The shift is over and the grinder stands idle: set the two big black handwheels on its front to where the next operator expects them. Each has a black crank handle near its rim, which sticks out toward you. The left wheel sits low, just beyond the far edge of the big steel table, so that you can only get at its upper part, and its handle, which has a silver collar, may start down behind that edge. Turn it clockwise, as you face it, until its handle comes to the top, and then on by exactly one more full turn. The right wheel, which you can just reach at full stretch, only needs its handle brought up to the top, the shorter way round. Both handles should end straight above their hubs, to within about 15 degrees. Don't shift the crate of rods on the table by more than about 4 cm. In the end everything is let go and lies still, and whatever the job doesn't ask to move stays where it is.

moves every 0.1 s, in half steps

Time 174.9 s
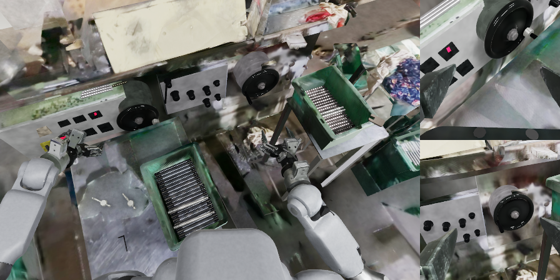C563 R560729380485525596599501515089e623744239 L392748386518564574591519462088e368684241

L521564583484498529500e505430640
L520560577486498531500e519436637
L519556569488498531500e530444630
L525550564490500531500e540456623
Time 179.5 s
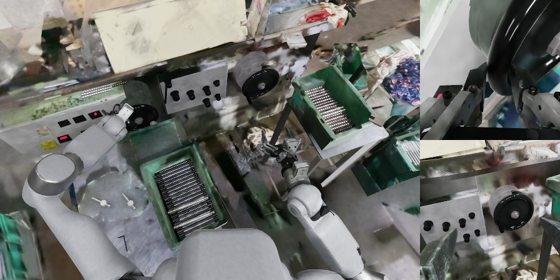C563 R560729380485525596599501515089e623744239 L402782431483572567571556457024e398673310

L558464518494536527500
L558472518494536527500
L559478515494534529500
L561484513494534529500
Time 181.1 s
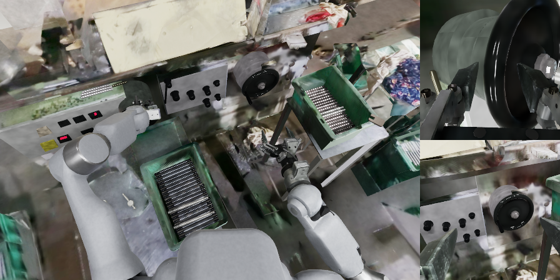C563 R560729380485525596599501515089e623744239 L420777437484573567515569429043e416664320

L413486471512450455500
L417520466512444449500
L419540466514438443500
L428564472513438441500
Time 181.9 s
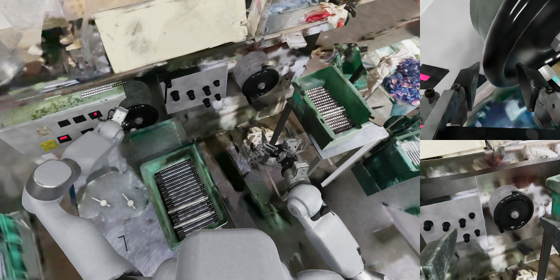C563 R560729380485525596599501515089e623744239 L397789428484573567586543473038e394679307

L496498502500500502490
L494498502500500502490
L496500500500500500490
L498500500500500500490
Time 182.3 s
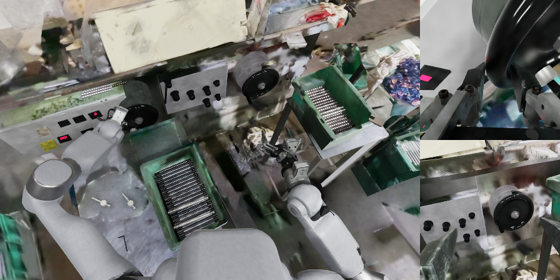C563 R560729380485525596599501515089e623744239 L397788429484573567586544473027e394679307

L500502498500500500490
L500502498500500500490
L500502498500500500495
L508490503500506506495
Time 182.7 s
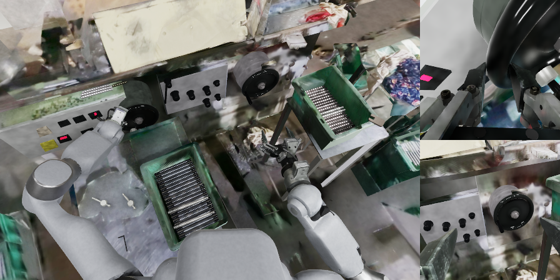C563 R560729380485525596599501515089e623744239 L397788429484572567585545472026e394679308

L517476511499512510495
L535460517497522518505
L550450522498530524500
L558452523496534524500
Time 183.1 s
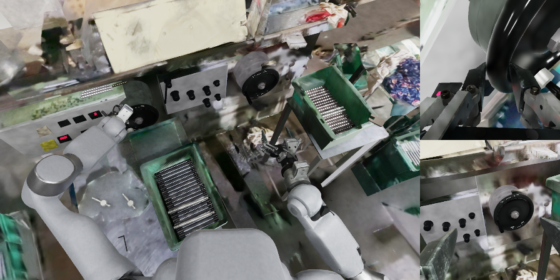C563 R560729380485525596599501515089e623744239 L401783430483572567571556458026e397674310

L560458523496534524500
L562468521496534526500
L564474519494534527500
L564482517494534527500
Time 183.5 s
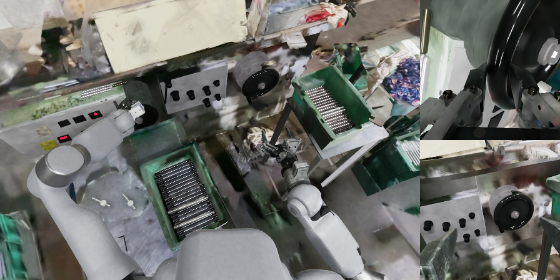C563 R560729380485525596599501515089e623744239 L410777434484572567546566441024e405667314

L559490513492534527505
L571498514492534527500
L581504516492534525500
L583518515492536525500
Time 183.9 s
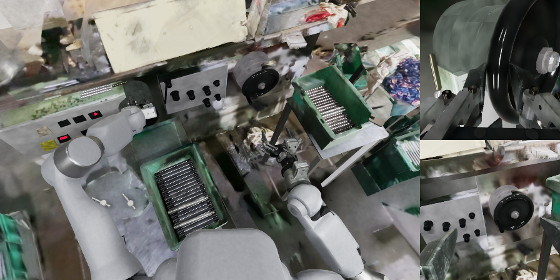C563 R560729380485525596599501515089e623744239 L420777437483572567516569430025e415664320

L581528514490536525500
L567532511492528521500
L555532506493522515505
L532520503496514506518
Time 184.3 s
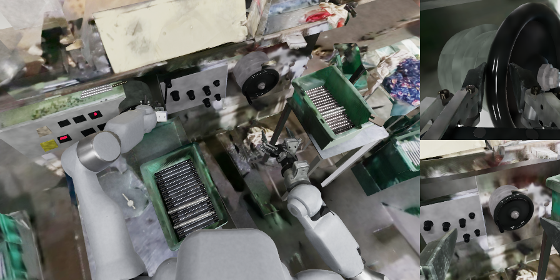C563 R560729380485525596599501515089e623744239 L429781439484573567493566426028e423664324

L516510501498506502518
L463480491505484488514
L426458484510464471505
L412462481511458465500
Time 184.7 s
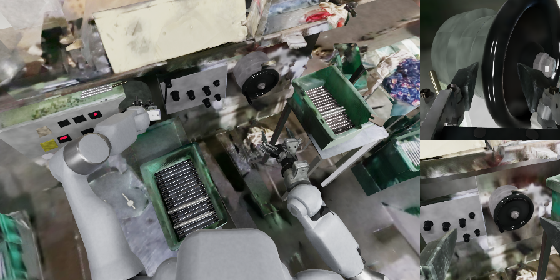C563 R560729380485525596599501515089e623744239 L420777436483573567513569428043e416664320

L430480479511462463500
L432508475511456457500
L430522479512448453500
L461520487506470471495
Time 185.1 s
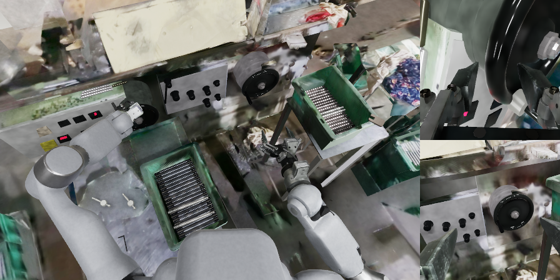C563 R560729380485525596599501515089e623744239 L407779432484573567553563444043e402668313

L490506497501494492495
L504494506502500498490
L498496502500498500490
L498496502500498500490
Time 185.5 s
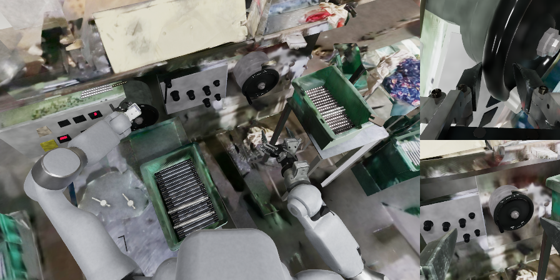C563 R560729380485525596599501515089e623744239 L406779431484573566555562445032e401669312

L498496504502500500490
L500496502502500500490
L500498500500500500490
L502500500500500500490
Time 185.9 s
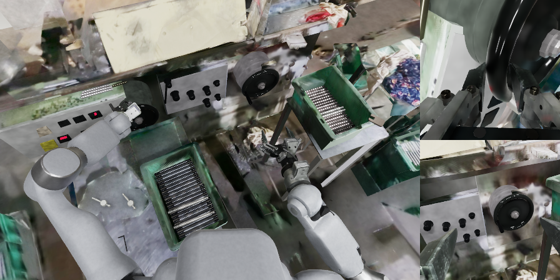C563 R560729380485525596599501515089e623744239 L406779432484572567555563445025e401669312

L500500500500500500495
L515496507498506504495
L529490514497514510495
L554486518497524518505
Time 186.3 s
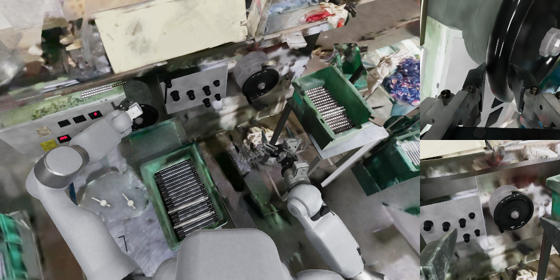C563 R560729380485525596599501515089e623744239 L407778433483573566548565441026e404667314

L572484522498532522500
L582490522494534523500
L582498518492534525500
L576512516492534527500
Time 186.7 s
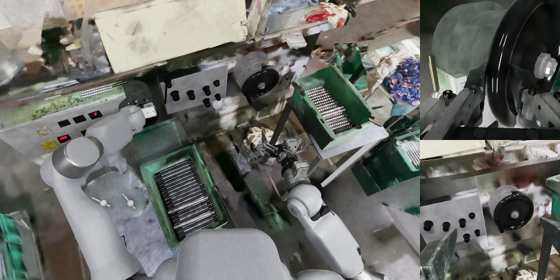C563 R560729380485525596599501515089e623744239 L421777437484573567520569430024e414664319

L563524513492532527500
L565534513492534527500
L563542511492534527500
L549542506494526521500
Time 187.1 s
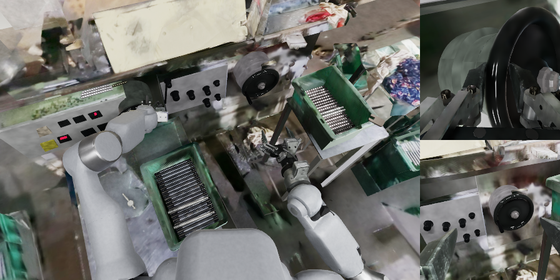C563 R560729380485525596599501515089e623744239 L430782440483573567490566426026e425665325

L539538505493520515500
L522524502497514508518
L510510501500506504518
L507464489502498500513
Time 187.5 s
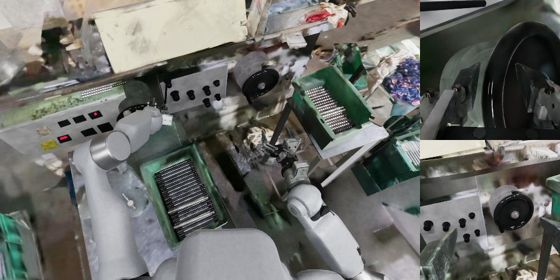C563 R560729380485525596599501515089e623744239 L434784440484573566481564425041e428666326

L510424479502494498500
L478398470506478479500e430428455
L441400459509462461500e395438436
L402440456511454457500
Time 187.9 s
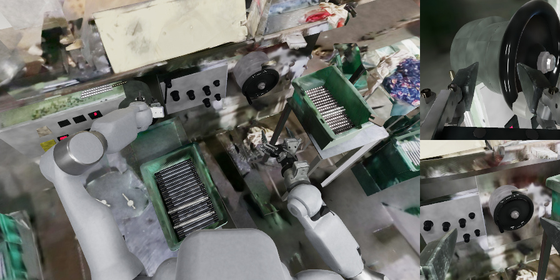C563 R560729380485525596599501515089e623744239 L425766433483573567509568428043e415656317

L401472460513456457500
L394512456512448451500
L393528460514440445500
L411570471512438443500
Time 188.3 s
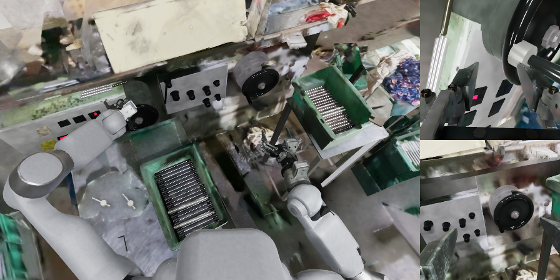C563 R560729380485525596599501515089e623744239 L403769426484572567561561449043e396662305

L420602482512438443500e461586483
L461606511509456461500e502582520
L485596533505474482500
L506552530503490492495
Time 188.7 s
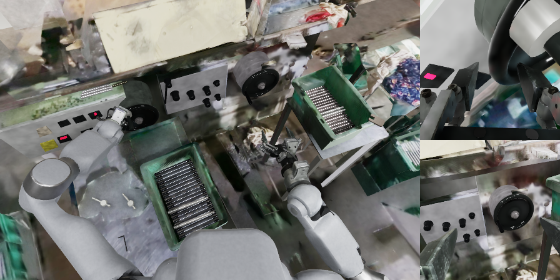C563 R560729380485525596599501515089e623744239 L397788428484573566585544472042e394676307

L499518508502498498495
L504500502500500500490
L502500502500500500490
L500500502500500500490
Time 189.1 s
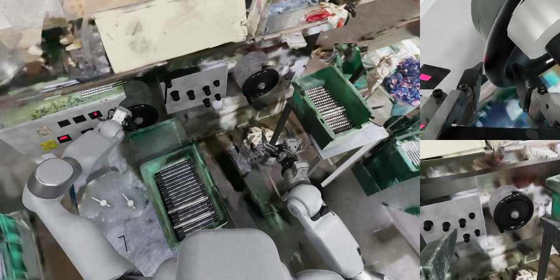C563 R560729380485525596599501515089e623744239 L397789428484573567586544473031e395678308

L498500500500500500490
L498502500500500500490
L500502500500500500490
L502502498500500500490
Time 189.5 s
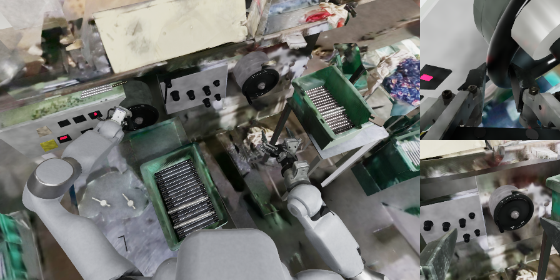C563 R560729380485525596599501515089e623744239 L397788429484573567586544473025e395678308

L502502498500500500495
L510490505500506504495
L517476511499512510495
L533462515497522518505
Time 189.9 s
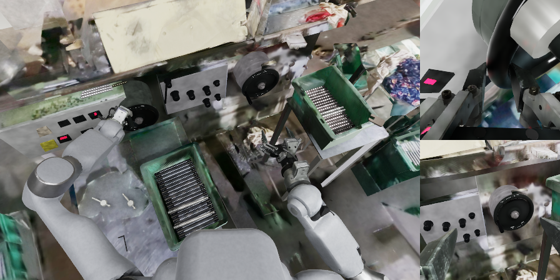C563 R560729380485525596599501515089e623744239 L398787429483573567581549468024e396676309

L548450522498530522500
L556454522496532524500
L560458521496534524500
L564466519496534524500
